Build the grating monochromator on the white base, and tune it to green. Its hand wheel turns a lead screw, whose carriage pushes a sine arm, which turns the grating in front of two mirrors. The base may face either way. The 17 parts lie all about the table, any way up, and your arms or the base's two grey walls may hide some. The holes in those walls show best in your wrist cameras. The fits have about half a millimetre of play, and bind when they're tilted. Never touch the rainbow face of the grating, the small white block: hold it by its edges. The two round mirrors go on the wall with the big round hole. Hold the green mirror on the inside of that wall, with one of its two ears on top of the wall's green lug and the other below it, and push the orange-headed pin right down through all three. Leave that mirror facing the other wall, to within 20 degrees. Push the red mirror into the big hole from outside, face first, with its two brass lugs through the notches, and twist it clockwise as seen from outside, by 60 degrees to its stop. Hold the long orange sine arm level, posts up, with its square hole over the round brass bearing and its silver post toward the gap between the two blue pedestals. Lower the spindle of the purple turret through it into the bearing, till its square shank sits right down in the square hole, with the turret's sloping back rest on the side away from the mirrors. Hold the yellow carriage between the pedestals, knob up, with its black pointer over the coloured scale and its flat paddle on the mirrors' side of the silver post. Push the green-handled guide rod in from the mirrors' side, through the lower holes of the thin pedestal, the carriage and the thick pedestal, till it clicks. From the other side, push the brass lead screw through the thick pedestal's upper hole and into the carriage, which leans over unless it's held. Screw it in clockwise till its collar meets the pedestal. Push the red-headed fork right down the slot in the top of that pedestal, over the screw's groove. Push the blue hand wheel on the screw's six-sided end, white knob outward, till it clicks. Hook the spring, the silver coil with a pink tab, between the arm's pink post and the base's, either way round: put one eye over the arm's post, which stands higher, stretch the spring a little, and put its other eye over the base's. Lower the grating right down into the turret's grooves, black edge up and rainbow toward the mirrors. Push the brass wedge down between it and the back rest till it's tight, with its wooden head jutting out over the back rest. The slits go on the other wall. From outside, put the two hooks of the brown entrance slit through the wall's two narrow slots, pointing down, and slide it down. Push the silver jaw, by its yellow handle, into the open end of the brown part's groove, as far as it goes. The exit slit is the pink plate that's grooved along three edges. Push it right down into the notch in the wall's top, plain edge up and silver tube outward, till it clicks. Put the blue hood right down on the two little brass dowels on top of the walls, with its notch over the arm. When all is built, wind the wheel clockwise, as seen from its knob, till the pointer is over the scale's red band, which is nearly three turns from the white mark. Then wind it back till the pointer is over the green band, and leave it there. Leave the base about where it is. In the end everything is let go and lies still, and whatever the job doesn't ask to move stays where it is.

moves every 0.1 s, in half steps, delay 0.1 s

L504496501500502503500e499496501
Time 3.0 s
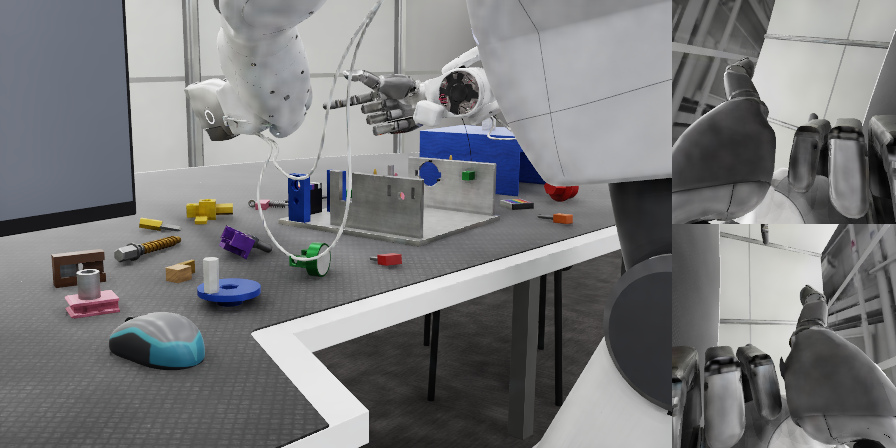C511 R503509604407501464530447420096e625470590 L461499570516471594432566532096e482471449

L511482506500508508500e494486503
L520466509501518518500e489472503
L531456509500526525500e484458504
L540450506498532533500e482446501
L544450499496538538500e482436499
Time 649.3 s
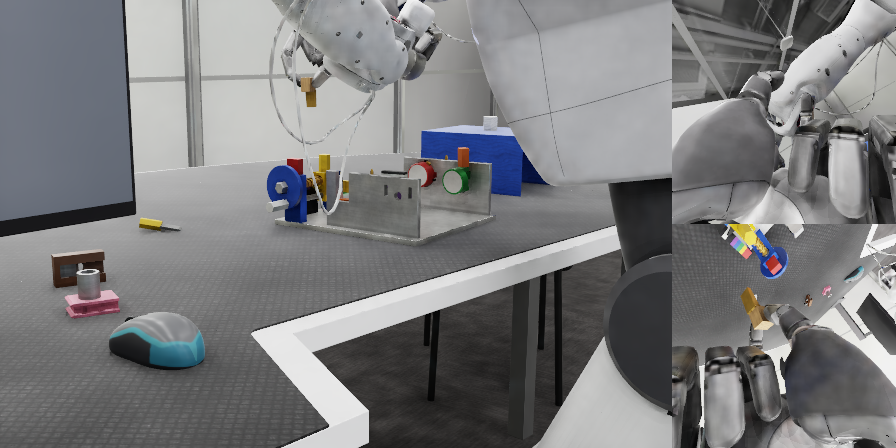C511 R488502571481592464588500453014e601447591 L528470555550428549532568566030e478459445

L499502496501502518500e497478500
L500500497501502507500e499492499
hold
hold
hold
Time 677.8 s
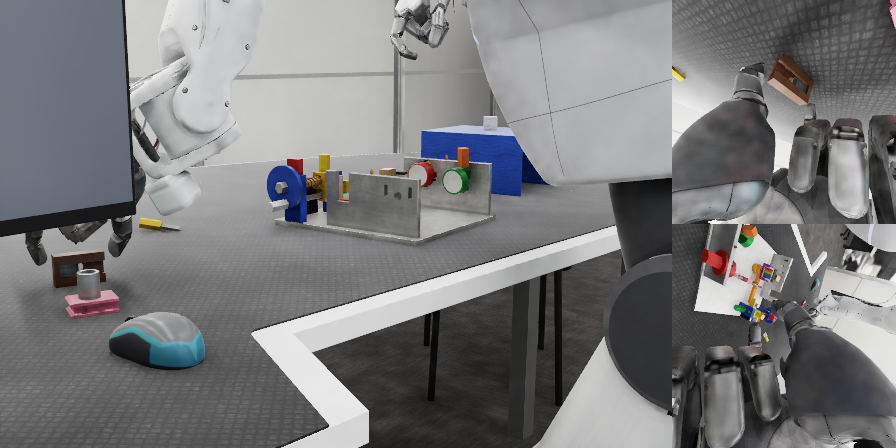C511 R535490600507575434572451452029e621419589 L430549472485595526413499451060e484433476

L500500500500500500489
L500500500500500500492
L500500500500500500492
L500500500500500500492
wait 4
L500488500
L500476500
L499472501
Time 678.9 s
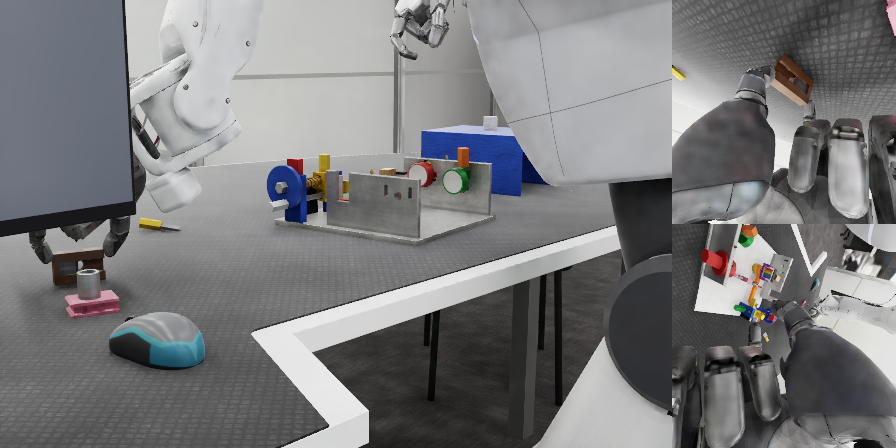C511 R535490600507575434572451452029e621419589 L430548472485595526413499451053e485432476

L500480503
L503480503
L506476503501498499490
L507472504
L507472504500500497490
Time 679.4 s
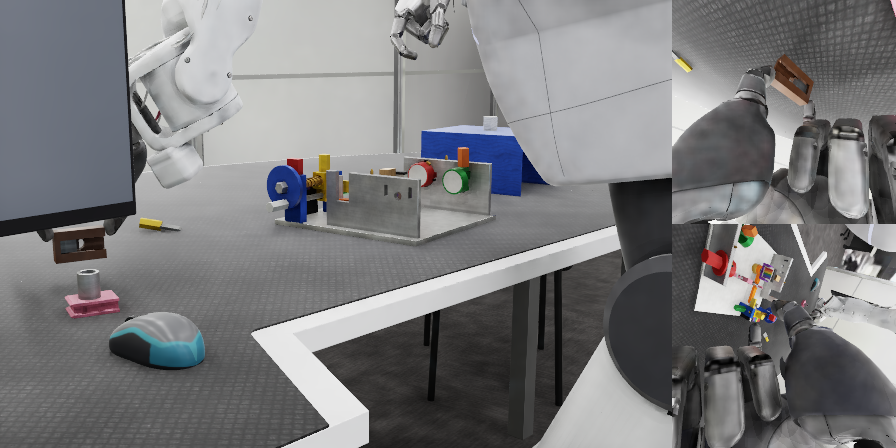C511 R535490600507575434572451452029e621419589 L430541472485595526413500450053e486426477

L506472506501500496490
L506472506
L504476504501498499490
L511480506503496497490
L517482509504496496490
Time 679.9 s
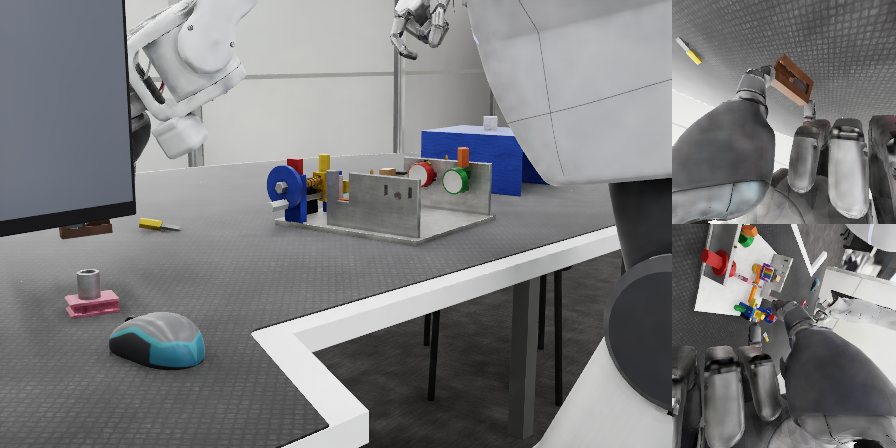C511 R535490600507575434572451452029e621419589 L432535473487595527414502449053e489419477

L520482511504496493490
L520482511504494493490
L520482511504494493490
L521482510504496493490
L518482510506496494490
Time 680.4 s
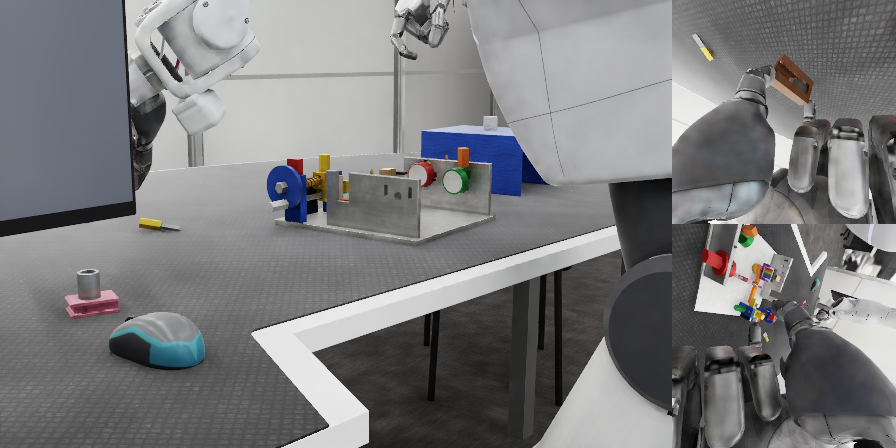C511 R535490600507575434572451452029e621419589 L438530476491595530417510445053e492412477

L514484509504496496490
L518486510503496494490
L523488511504494493490
L523488511504494493490e507478484
L524488510504494493490e506478483
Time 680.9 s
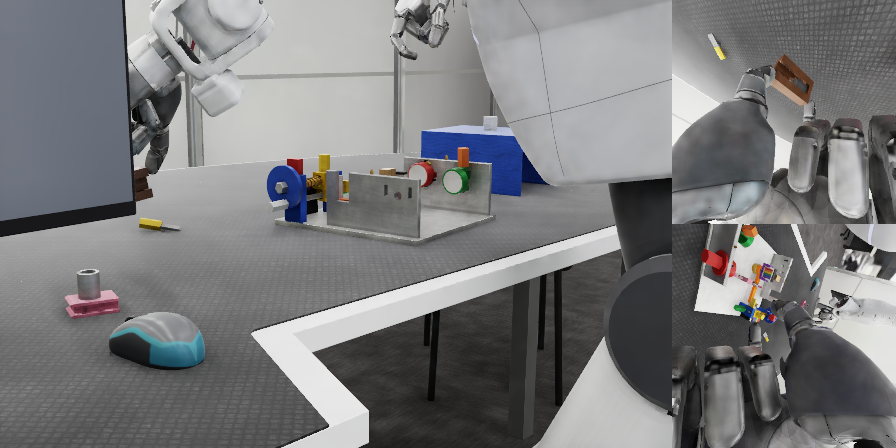C511 R535490600507575434572451452029e621419589 L443526478495594533420516442053e495407476

L524488510504494493490
L523488511504494493490
L523488511504494493490
L516492507504496496490
L516492507504496496490
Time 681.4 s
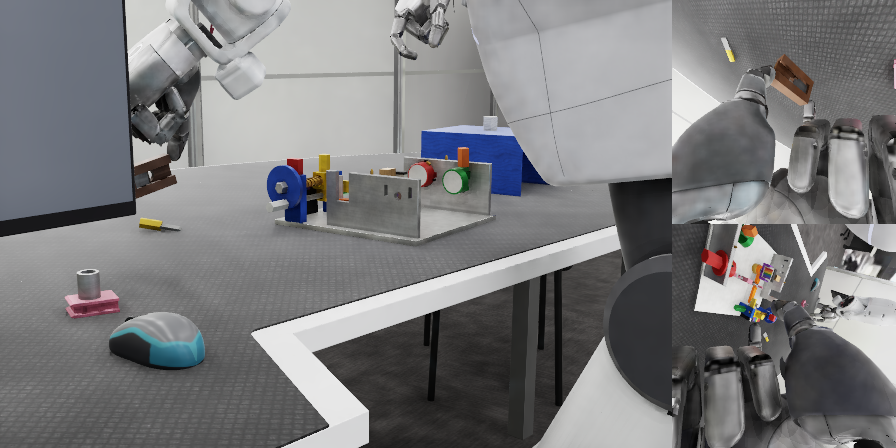C511 R535490600507575434572451452029e621419589 L449523481499593536425523438053e497402474

L521492510504494493490
L524490510504492493490
L524490510504492493490
L524490513504494493490
L524490513504494493490e507484484
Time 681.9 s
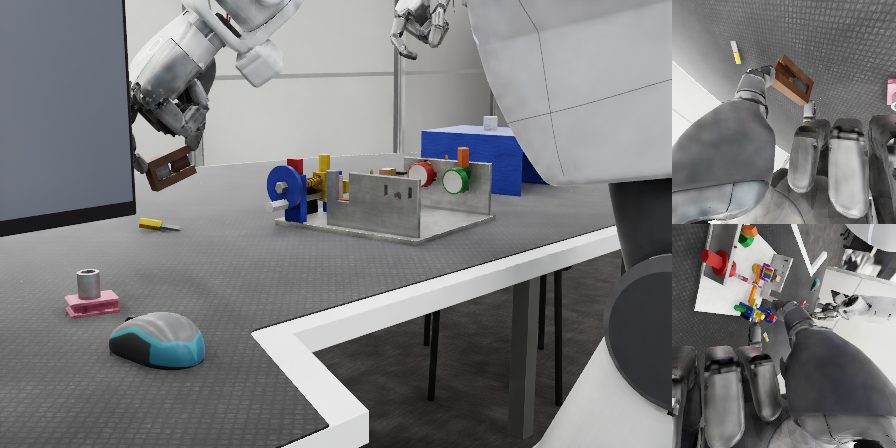C511 R535490600507575434572451452029e621419589 L455521483502592540431530434053e500398472

L524492510504494493490e506484483
L523492509504494493490
L524492510503492492490
L525492511504492490490
L525490511506492492490
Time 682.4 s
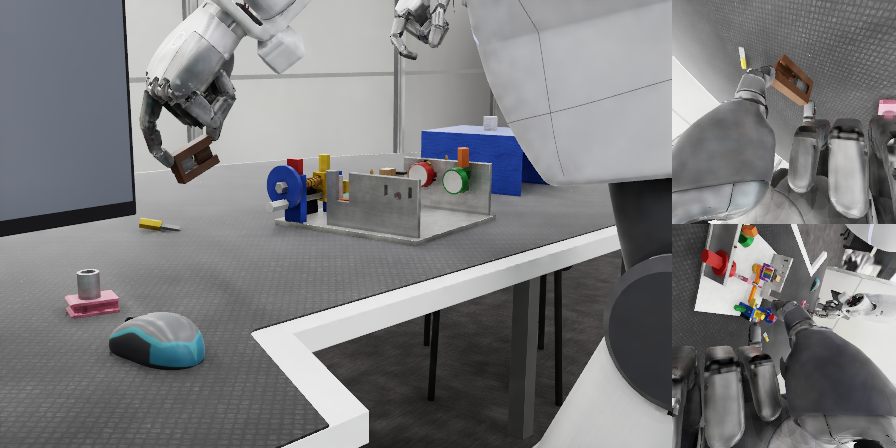C511 R535490600507575434572451452029e621419589 L461519486506590543438537431053e502394469

L524492510504492493490
L524492513504494493490
L521492510503494494490
L520494509504494493490
L523494511504492493490
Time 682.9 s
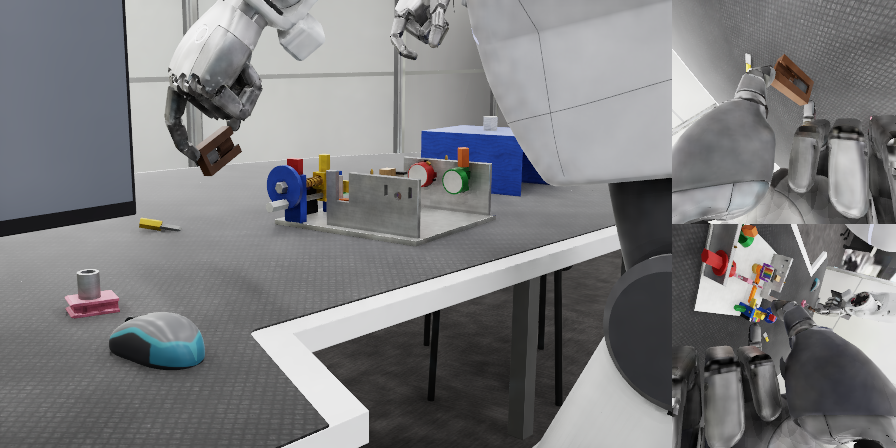C511 R535490600507575434572451452029e621419589 L467517488509588547445544429053e504391467

L525492511503492492490e513490501
L524492510503492492490e514490503
L525494511504492493490
L525494511504492493490
L516494507503494494490
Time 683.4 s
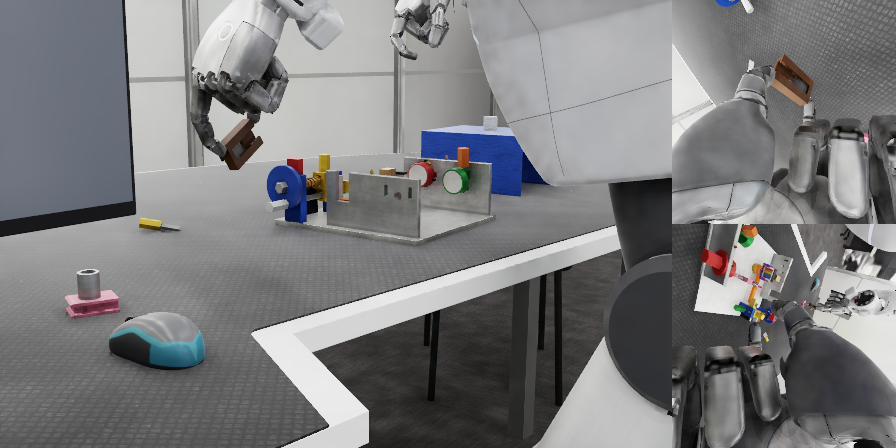C511 R535490600507575434572451452029e621419589 L474515491512586550454550426053e507389466

L517494509503494494490
L523496511503492492490
L524496513504492490490
L525494511504492490490
L525494511503492492490
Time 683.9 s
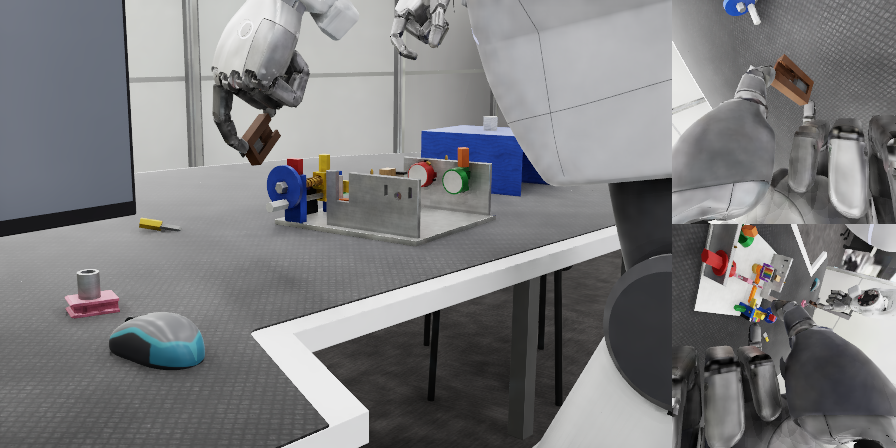C511 R535490600507575434572451452029e621419589 L479514494514583554463555425053e508387464

L524494513504492493490
L523494511504490493490
L524494513503490492490e510494501
L524496513504490490490e510494504
L524496513504492490490
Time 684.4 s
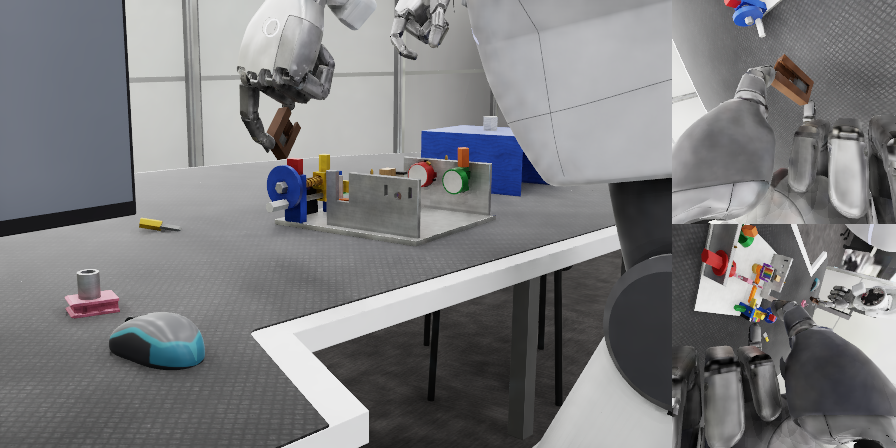C511 R535490600507575434572451452029e621419589 L486512497516580558474560424053e509386462

L524496513503492492490
L520496511503492494490
L518496510503492492490
L523496511504490490490
L525496514504490490490
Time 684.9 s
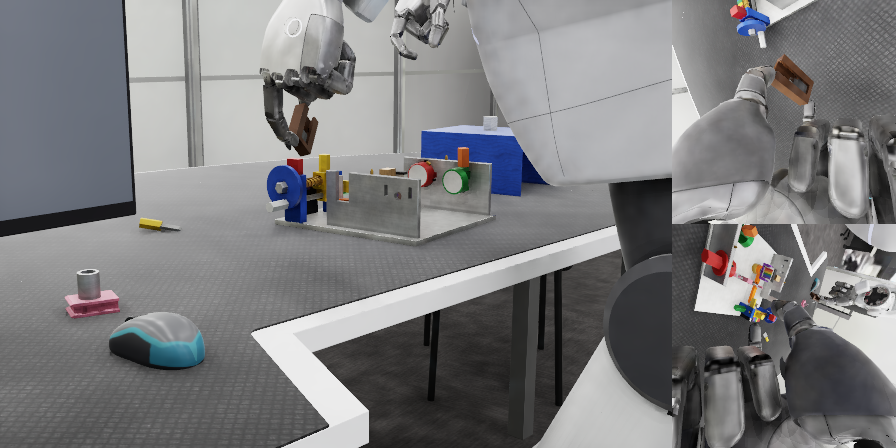C511 R535490600507575434572451452029e621419589 L492511500517577562487564424053e510385461

L525496514503490492490
L524496513504488493490
L514498506504494496490
L516498507504494496490
L523496511504488493490
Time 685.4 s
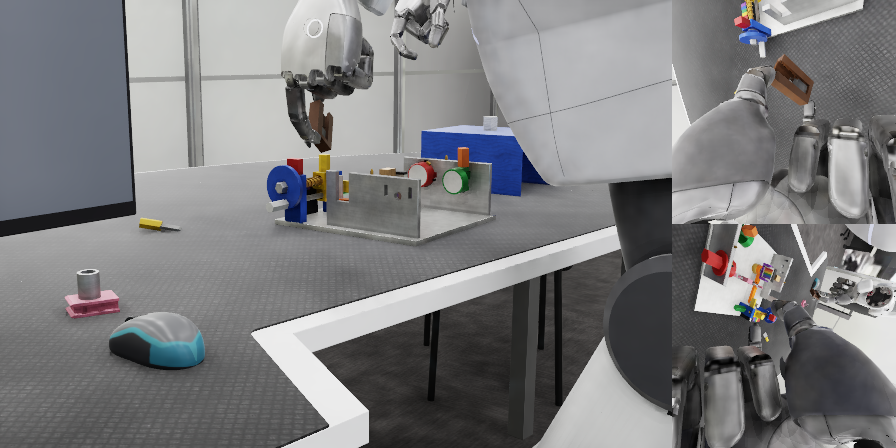C511 R535490600507575434572451452029e621419589 L496510503518574564498566425053e510385461

L525496514506488492490
L525496514506488492490
L518498513503490492490
L508500506
hold
